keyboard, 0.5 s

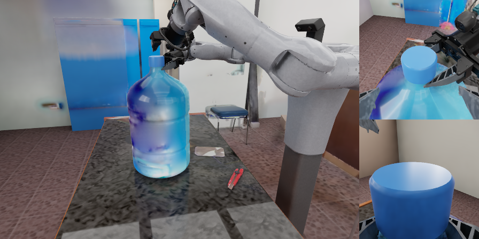R -89 123 935, -53 26 -81, -83 0 55, 54. L -51 52 853, -39 53 75, 89 0 46, 83. Camera 571, 0 34 94, 100 0 0

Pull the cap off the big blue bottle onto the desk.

R> x35 L> a2 r7 w8
